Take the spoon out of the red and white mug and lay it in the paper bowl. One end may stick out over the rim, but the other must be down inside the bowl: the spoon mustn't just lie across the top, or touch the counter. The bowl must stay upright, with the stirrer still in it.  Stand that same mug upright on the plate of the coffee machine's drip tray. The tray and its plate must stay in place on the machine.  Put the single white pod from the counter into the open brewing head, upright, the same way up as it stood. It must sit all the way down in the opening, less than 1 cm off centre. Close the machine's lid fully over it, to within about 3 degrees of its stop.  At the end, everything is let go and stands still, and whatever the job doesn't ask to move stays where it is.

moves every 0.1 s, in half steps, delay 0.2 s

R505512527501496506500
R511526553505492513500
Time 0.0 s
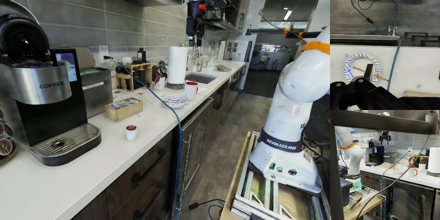C525 R534510436510599495450501413088e620443364

R521544593508488521495
R530556620509484527495
R537564634511482529493
R539566637511480529500
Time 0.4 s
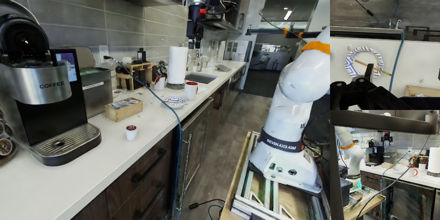C525 R534514444503600497453499412085e621443365

R535566636513480529494
R529566636513478529500
R523566635511478531494
R522566637511480531500
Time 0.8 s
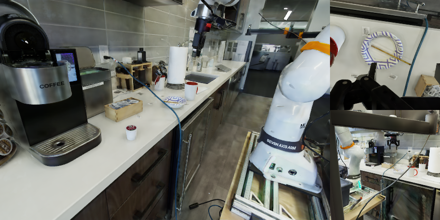C525 R541523464488599503461498408078e622444368

R520566641511480531494
R518566642511480531500
R517566646513478529494
R517562652513480527500
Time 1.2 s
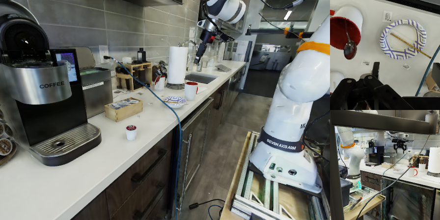C525 R546533483470595505471496404071e618443376

R515554646514482523494
R512548638514484518500
R504532599511488507500
R496518564508490501500
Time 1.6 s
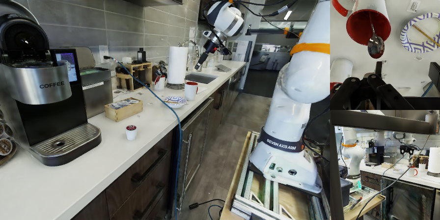C525 R550542501453588506479496402065e608444387

R492504537504492498500
R492494523502494500500
R496490516
R499490514
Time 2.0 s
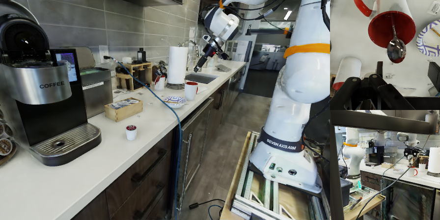C525 R550547509452587508483499401064e598446394

R501494510
R501498508
R500502504
R500504502
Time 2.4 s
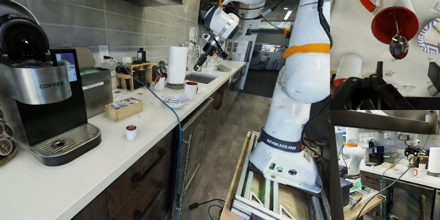C525 R550545511450587508485500401064e597446395

hold
hold
hold
hold
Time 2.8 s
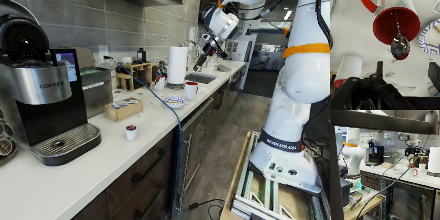C525 R549546511451587507485500401064e596446395

hold
R490520499501498510500
R480542500504494522500
R472568499503490528500
R474584497503490526500
R478576498502492518500
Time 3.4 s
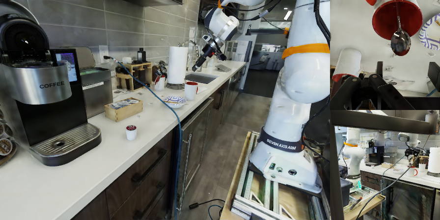C525 R547547512444582507487500401064e594447397

R476566498501494510500
R474552497501496506500
R474540499
R482526500500498504500
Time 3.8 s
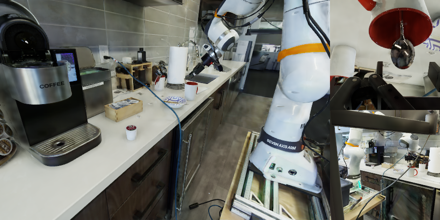C525 R543558512435576506490500400064e587451402

R486520501
R488518503
R488518503
R486518501
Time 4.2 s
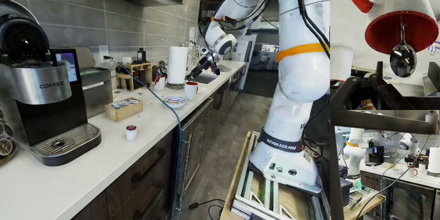C525 R540562512434575506492500400064e584452405

R486520501
R486520501
R490516503
R496512504
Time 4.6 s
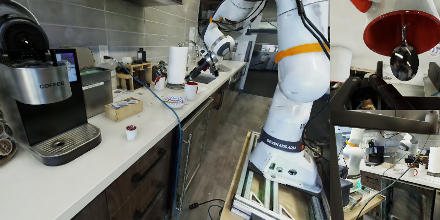C525 R538564512433574505492500400064e583453406

R500508502
R500506502
hold
hold
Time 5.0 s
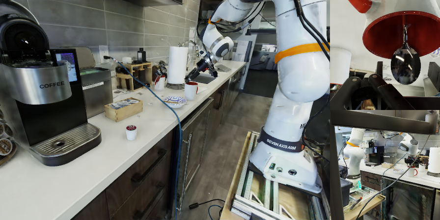C525 R537565512433574505492499400064e582454406

hold
hold
hold
hold
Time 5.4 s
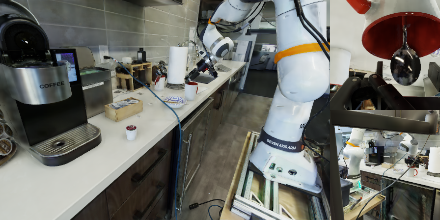C525 R537565512433574505492499400064e582454407

hold
hold
hold
hold
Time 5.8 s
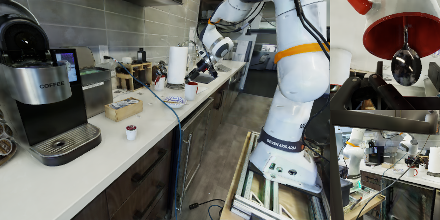C525 R537565512433574505492500400064e582454407

R500500498500500500460
R500500498500500500460
R500500498500500500460
R500500498500500500460
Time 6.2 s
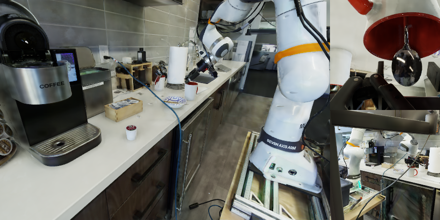C525 R537565512433574505492500400057e582454407

R500500498500500500460
R500500498500500500462
R500500498500500500462
R500500498500500500462
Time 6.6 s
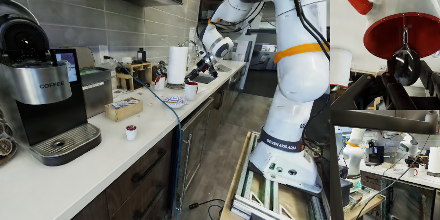C525 R537565512433574505492500400038e582454407

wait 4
R500470498
R498440498
R496396498
R496358498
R494334495
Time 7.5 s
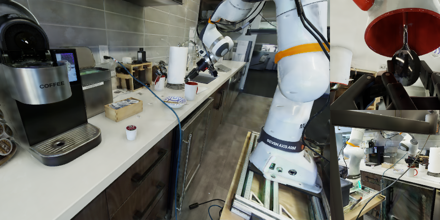C525 R537563512434575506492500400038e583453405

R497326492496504500490
R487368471484516478490
R477412453472528459490
R462464442466538442490
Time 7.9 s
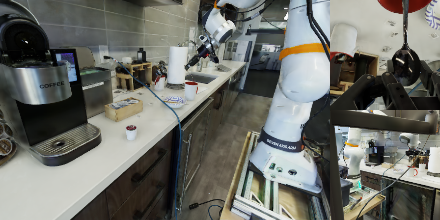C525 R535542513435576507491501400038e591448399

R452500441462544434490
R453532445463546430490
R461552450461548426490
R470578455459550424490
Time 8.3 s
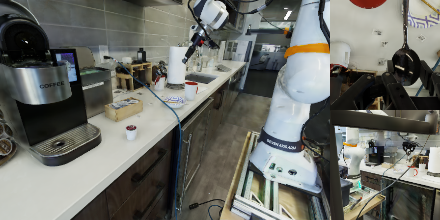C525 R529535504458591501474489404038e594446393

R474598463460550420490
R475620469464548420490
R474632475466544422490
R476638479468542422490
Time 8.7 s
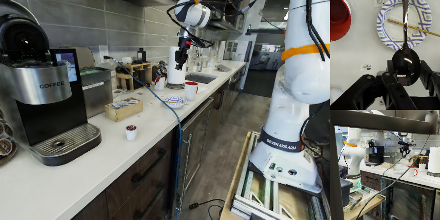C525 R522545492488598486449482416038e581451397

R476636479469540425490
R477620486473536433490
R477602492476534443490
R486560503484524460490
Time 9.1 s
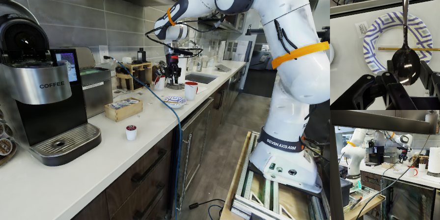C525 R517566485518593468429490430038e561466406

R493522513492516477490
R496492516497510488490
R499476510499508492490
R499472506499508494490
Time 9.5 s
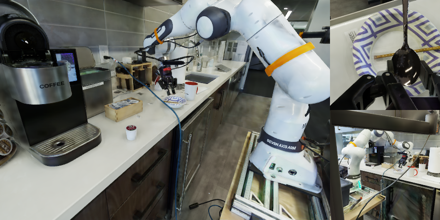C525 R515580483531586459422499437038e550481413

R502476502499508494490
R504486502498506496490
R504496502
R502504500
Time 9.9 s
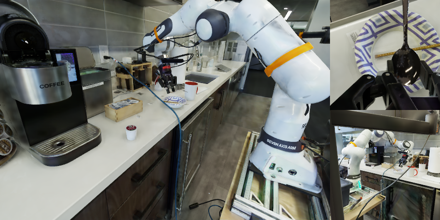C525 R515577484532585458421500439038e551483415

R500506498
R498504498
hold
hold
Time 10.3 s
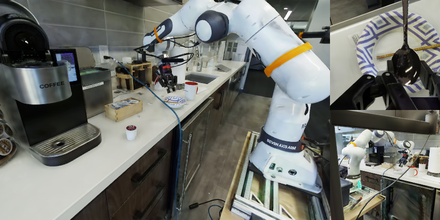C525 R515577484532585458420500440038e551483415

hold
hold
hold
hold
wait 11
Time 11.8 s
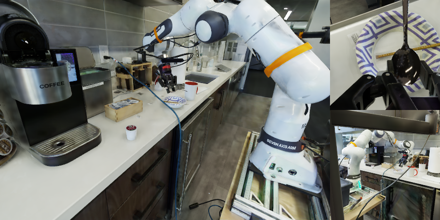C525 R515577484532585458420500440038e550484415

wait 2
R507522491
R511540487
R512544485
R507548487
R503544490
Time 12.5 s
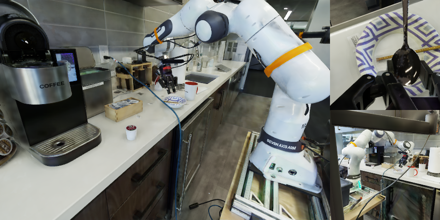C525 R516579483533584457420500441038e550483415

R499540492
R499536494
R496528496
R496526500
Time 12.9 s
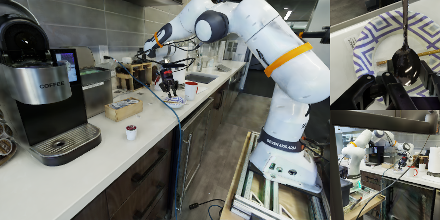C525 R518584482533584456419501441038e550483415

R496526502
R494528501
R494530501
R494528503
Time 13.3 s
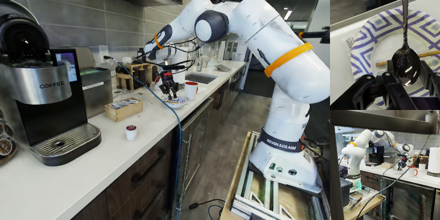C525 R518586481532584456419501441038e550484414

R495524506
R495520506
R495518508
R493518507
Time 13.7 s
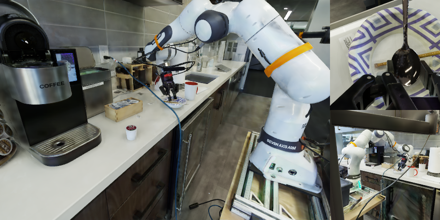C525 R518588480532584456419500441038e550484414

R493518507
R495516506
R498512504
R500506502
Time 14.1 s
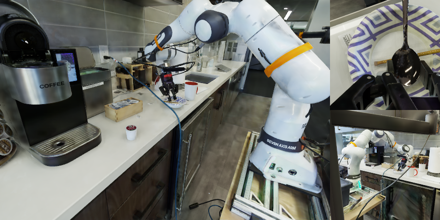C525 R518589481532584457419500441038e549484414

hold
hold
hold
R500498500500500500514
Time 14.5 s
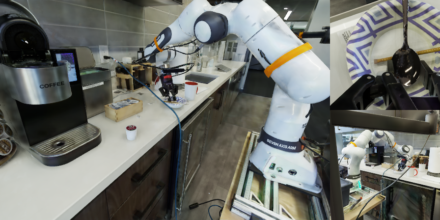C525 R517590481532585458420500440038e549484414

R500498500500500500514
R500498500500500500514
R500498500500500500508
hold
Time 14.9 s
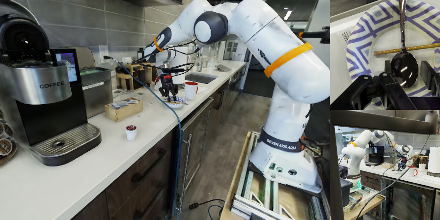C525 R517590481532585458420500440048e549484414

hold
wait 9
R495468506
R493438509
R492396519500496502500
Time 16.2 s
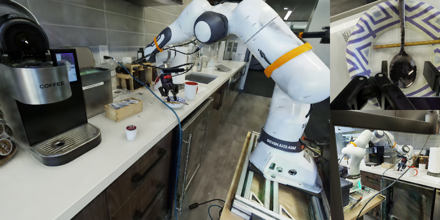C525 R517590481532585458420500440052e549484414

R495364526502494504500
R524360545506476521500
R550366559511460533500
R578386568514448546500
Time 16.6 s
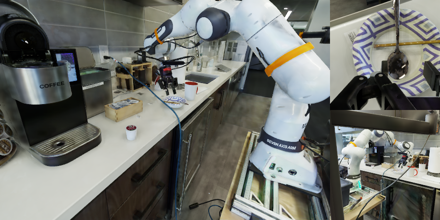C525 R515577484530586460422498438052e552480414

R594404568517440556500
R602428565518436560500
R602444561518432562500
R600466562520432562494
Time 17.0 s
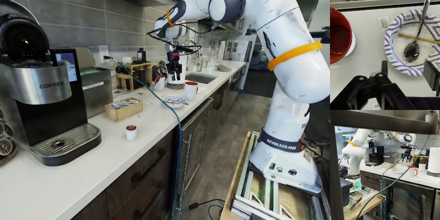C525 R523559498517595473442488419052e562468411

R594482566520432562493
R585500573520432564490
R580512582520432564494
R570520581520438558492
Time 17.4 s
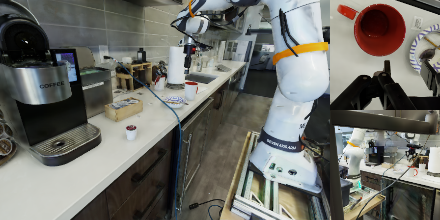C525 R540552511492599485478484404045e577457409

R560522578519444552500
R533520556515462532500
R506516537508476517500
R484510519503486506500
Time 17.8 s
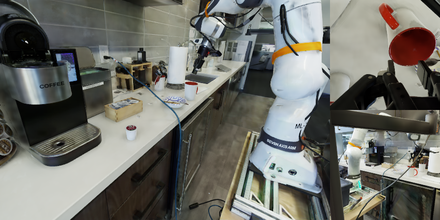C525 R553553522466593488511491401036e585457414

R475506512500490502500
R481504508498494500500
R489504509
R497506508
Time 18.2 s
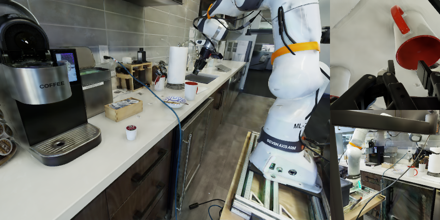C525 R553554524463592489518495402036e586459417

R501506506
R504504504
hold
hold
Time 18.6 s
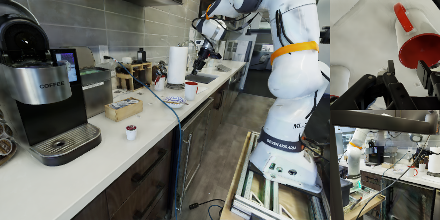C525 R552555525463592487519494402036e586460418

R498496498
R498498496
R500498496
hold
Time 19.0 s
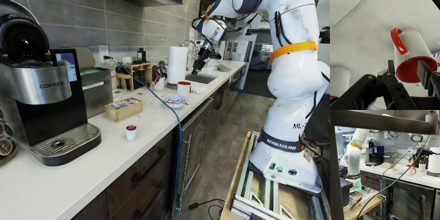C525 R552555526463592487519494402036e585461419

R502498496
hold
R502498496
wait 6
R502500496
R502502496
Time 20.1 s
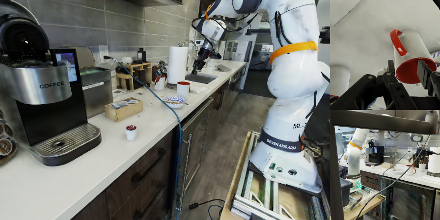C525 R552555526463592487519494402036e586461419

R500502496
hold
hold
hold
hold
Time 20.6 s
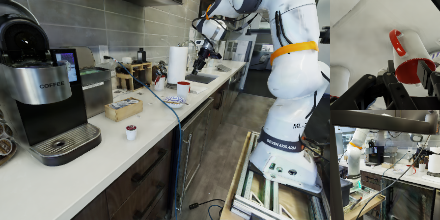C525 R552555525463592487519494402036e586460419

hold
R470512495
R443524490
R413538485
R397550486
R410556491
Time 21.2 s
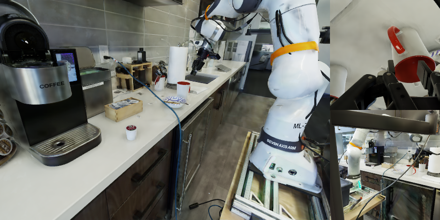C525 R549556524464592486520493402036e585460418

R432562497
R455566506504506502500
R467568509504506504500
R471570509502506504500
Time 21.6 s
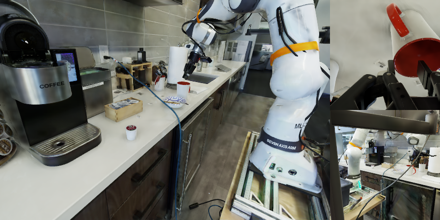C525 R536563519465593486521493403036e581461417

R471570509502504504500
R477552514
R482534516
R486518517504500504500
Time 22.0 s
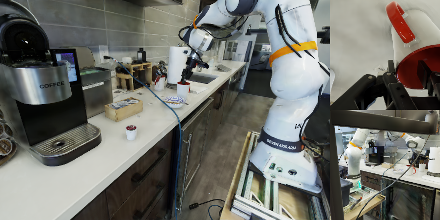C525 R533571518465593486520493402036e578463419

R488510519504500504500
R488508519504500504500
R490508517
R493508513
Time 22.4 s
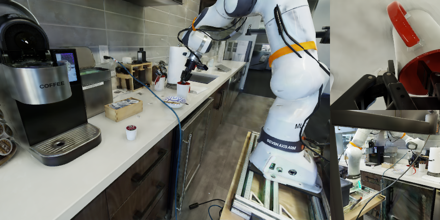C525 R532574518464592486519493402036e578464420

R495506512
R497504508
R499500506
hold
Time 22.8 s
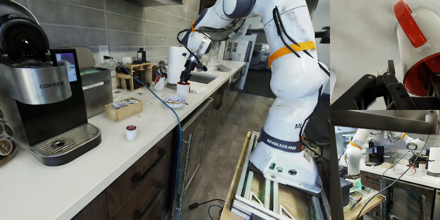C525 R531575520463592487519494402036e577465420

hold
hold
hold
R502498496
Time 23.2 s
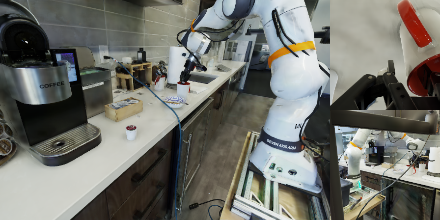C525 R530575521463592488519495402036e577466421

R500498496
R500498496
R498498496
R500498496
R500498496
R500498496
R500498496
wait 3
R500498498500500500464
R500498498500500500464
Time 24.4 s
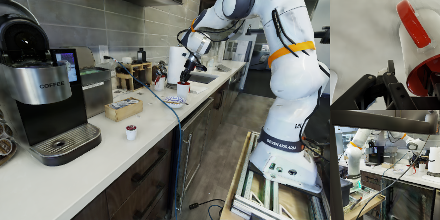C525 R531575520463592487519494402036e577466421

R500498498500500500467
R500498498500500500476
R502498498500500500485
R502500500502502500493
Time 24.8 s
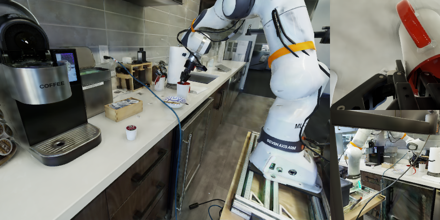C525 R531575520463592487520494402012e577466421

R502500500502502500492
R502498500502500500492
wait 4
R502468500
R500438500
R500392498
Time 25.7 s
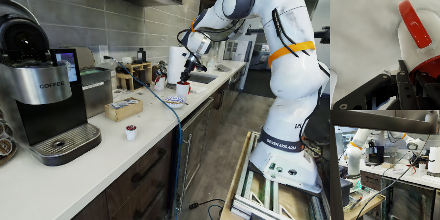C525 R531575520463592487519494402008e577465420

R501358494
R493342473496504500493
R486340456494506497492
R468378418494506497493
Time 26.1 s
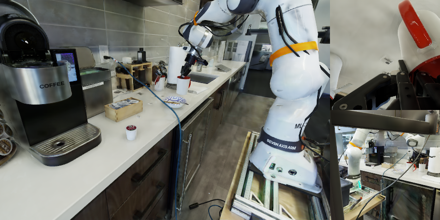C525 R530562521462592489520497402008e580461417

R453416387494508495493
R444460360494508495492
R441486347496510496493
R441498345498512496493
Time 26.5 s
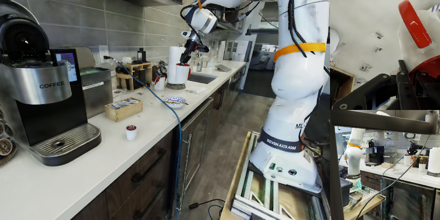C525 R525543511461592489519496402008e585453407

R443500344498512498492
R447498346498512498492
R449496348498512500493
R448496352500512498492
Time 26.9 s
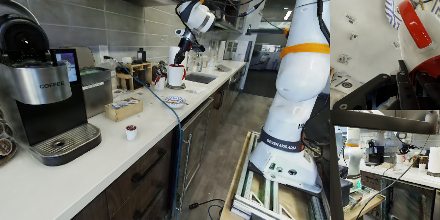C525 R514543489462592489516495401008e591447394

R446496356500514498492
R444498358500514498493
R444500360500514500493
R441502363500512500492
